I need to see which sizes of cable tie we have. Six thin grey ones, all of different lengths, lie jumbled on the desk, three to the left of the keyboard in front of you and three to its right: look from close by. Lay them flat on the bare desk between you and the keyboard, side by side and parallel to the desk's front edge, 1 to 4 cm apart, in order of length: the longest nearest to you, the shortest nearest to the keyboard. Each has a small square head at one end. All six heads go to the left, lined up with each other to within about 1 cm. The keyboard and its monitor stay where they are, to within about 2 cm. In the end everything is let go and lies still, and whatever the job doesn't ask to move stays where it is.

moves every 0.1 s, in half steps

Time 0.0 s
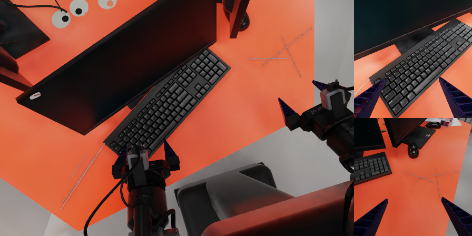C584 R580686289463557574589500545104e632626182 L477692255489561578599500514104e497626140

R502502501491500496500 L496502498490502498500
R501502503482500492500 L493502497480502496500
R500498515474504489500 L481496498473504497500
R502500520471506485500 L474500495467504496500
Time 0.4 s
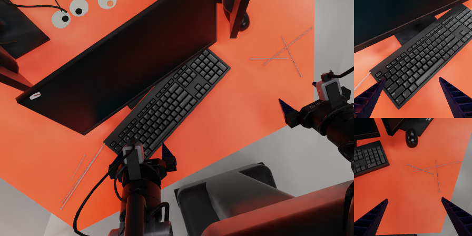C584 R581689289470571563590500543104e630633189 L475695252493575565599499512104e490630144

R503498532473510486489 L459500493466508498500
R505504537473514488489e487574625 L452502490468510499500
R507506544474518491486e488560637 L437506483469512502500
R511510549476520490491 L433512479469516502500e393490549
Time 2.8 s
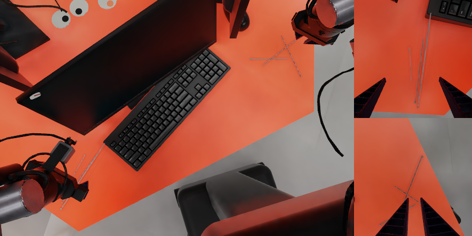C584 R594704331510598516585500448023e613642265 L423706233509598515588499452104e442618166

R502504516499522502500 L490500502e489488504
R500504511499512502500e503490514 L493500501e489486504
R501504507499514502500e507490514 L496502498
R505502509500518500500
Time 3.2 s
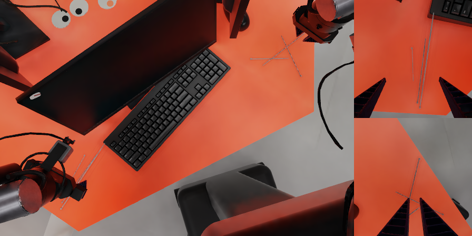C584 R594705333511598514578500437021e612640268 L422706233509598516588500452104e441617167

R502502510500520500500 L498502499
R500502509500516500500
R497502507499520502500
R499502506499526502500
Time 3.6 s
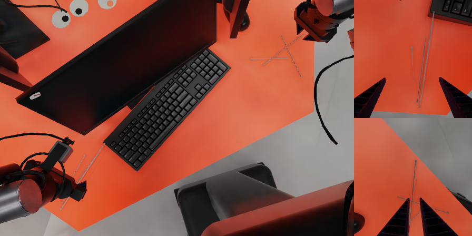C584 R595706335513598512567500426021e611639270 L422706233509598515588500452104e441617167

R499500506499520502495 Le493488501
R499500502500514500495e504492511 Le491486500
R497500501500508500500e508494508
L501502494
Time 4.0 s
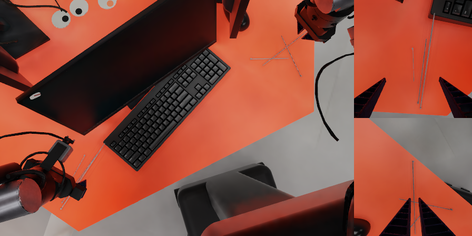C584 R595706335514598511560500420017e610638271 L421706233509598516588500452104e440615167

L500500496
hold
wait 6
R502518501
R502532501
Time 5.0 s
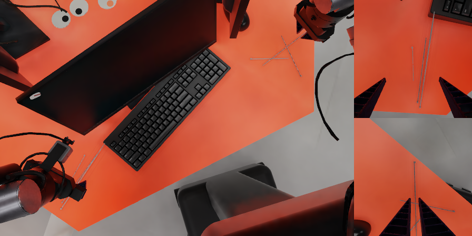C584 R594708336514598511560501420017e610638271 L421706233509598515588500452104e440615167

R503534497
R502526496
R502522496
R500520496
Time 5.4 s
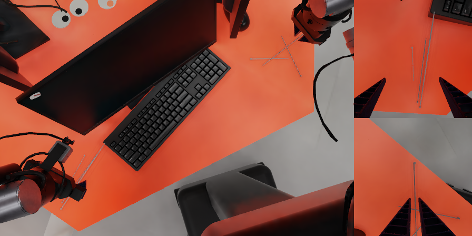C584 R595713336514598511560501420017e610639271 L421706233509598515588500452104e440615167

R500516496
R500514496
R499514497
R499510497
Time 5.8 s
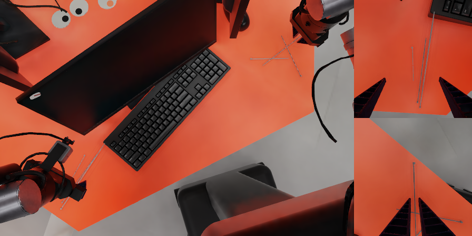C584 R595715336514598511560500420017e609639271 L421706233509598515588500452104e440615167

R499510497
R498510499e505496504
R499508497e507496505
R504502502
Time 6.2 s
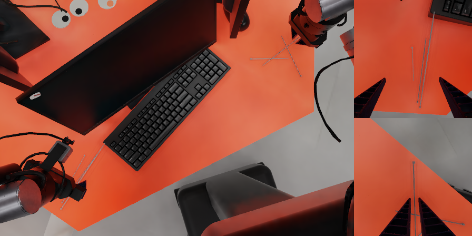C584 R595717335514598511560500420017e610638271 L421706233509598515588500452104e440615167

hold
hold
hold
hold
R501502498
R501504498
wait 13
R501502498
hold
R501502498500500500484
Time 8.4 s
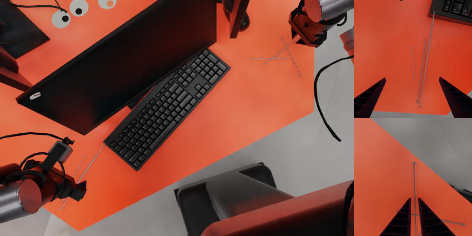C584 R595717336514598511560501420010e610638271 L421706233509598515588500452104e440615167

R501502498500500500484
hold
hold
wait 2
R501494498
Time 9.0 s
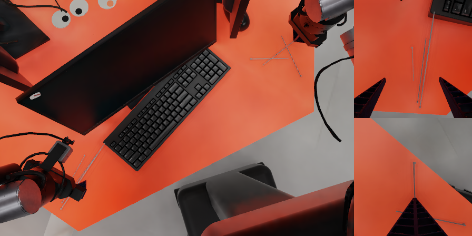C584 R595717336514598511560501420002e610638271 L421706233509598515588500452104e440615167

R501484498
R496466498
R493454497
R488448488
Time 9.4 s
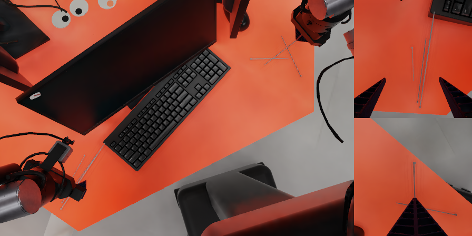C584 R594710334514598510560500420002e611639270 L421706233509598515588500452104e440615167

R482448481
R487468490
R496488500e509494504
Re508494506
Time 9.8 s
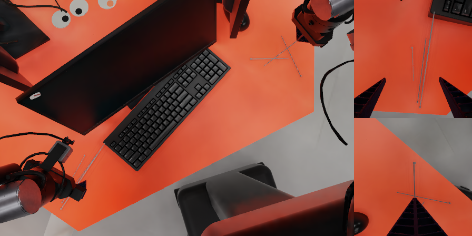C584 R592705332514599510560500420002e613639270 L421706233509598515588500452104e440615167

hold
hold
hold
R492492492500488500499 L500500500500500500460
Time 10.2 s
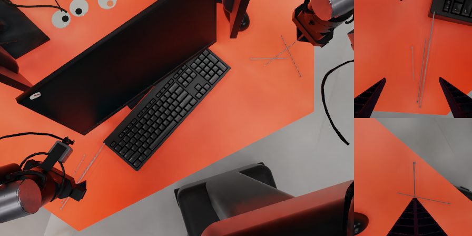C584 R592705331513598511562500421002e613639269 L421706233509598515588500452096e440615167

R486486483500478500499 L500500500500500500460
R479492473500470500499 L500500500500500500460
R475498467500464500499 L500500500500500500460
R475500463500462500499e531498489 L500500500500500500460
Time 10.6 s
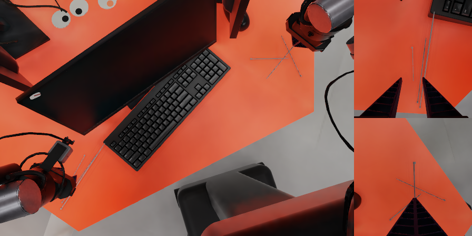C584 R587703326510599514578501438002e616640267 L421706233509598515588500452033e440615167

R476500465501462498499e536494494 L500500500500500500471
R478500466501462498499 L500500500500500500486
R474500465500462500499
R476500465500462500499 Le493488501
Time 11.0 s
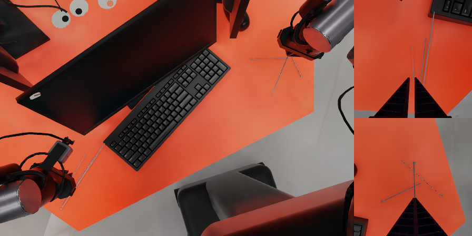C584 R582703319506598516592500462002e622640265 L421706233509598516588500452012e440615167

R473500466500462500499e527488503 Le492488503
R475500467500462500499e530482507
R477498468501460498499
R473498466500462500499
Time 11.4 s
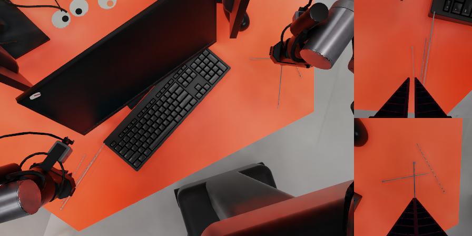C584 R577703311502598517599500490002e626637265 L421706233509598515588500452012e439613167

R474500465500462500499
R474500465500462500499e519482511
R474500465500462500499e520478515
R474498469503462499499
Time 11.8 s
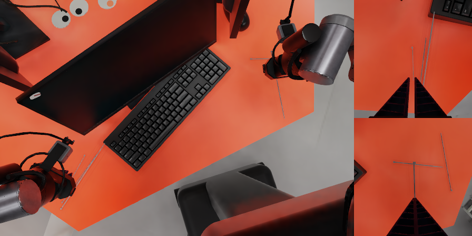C584 R572703304497598517598500518002e629635266 L421706233509598515588500452012e439613167

R471498466502462501499
R473498466500462500499
R475498467500462500499e506484516
R472498468502462501499e505482518 Le494490504
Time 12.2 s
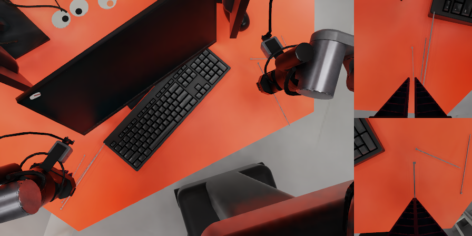C584 R566703297492598516590500544002e630634268 L421706233509598516588500452012e439613167

R474500469502460501499 Le492488503
R473500466500462500499
R475498467500464500499
R471498466500462500499
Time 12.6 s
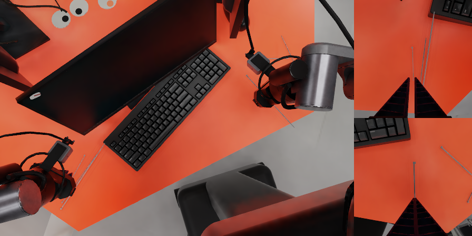C584 R561704290488598513574500568002e629632270 L421706233509598515588500452012e438612167

R471498466500462500499
R471498466499462502499e489490519
R471498466499462502499e489488519
R475498467502460501499
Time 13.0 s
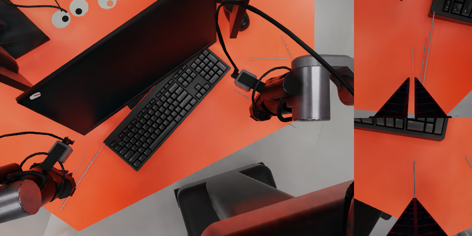C584 R556704282485598509551500586002e626631273 L421706233509598515588500452012e438612167

R473498466502462501499
R471498466500462500499
R471498466500462500499
R473498466502462501499
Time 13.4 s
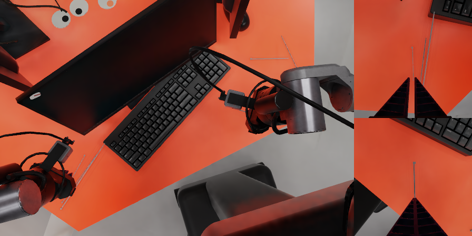C584 R550703275483598504525500597002e622631275 L421706233509598515588500452012e438612167

R473498466502462501499
R471498466500462500499
R471498466500462500499
R475502467500462500499 Le494490504
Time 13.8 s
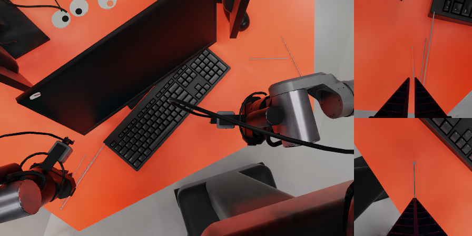C584 R545703267482598499497500600002e617632276 L421706233509598516588500452012e438612167

R475506467500462500499 Le494490504
R473516466500462500499
R473526466500462500499
R478530471500468500499
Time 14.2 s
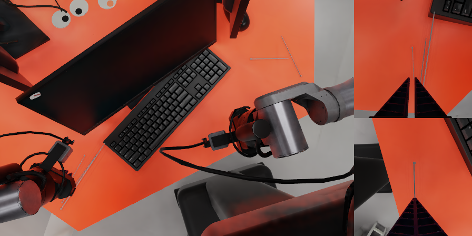C584 R540707260483598494469501595002e611633277 L421706233509598515588500452012e437610168

R480532476502472501499
R486532483502478501499
R490530487501484498499
R495526496501492498499
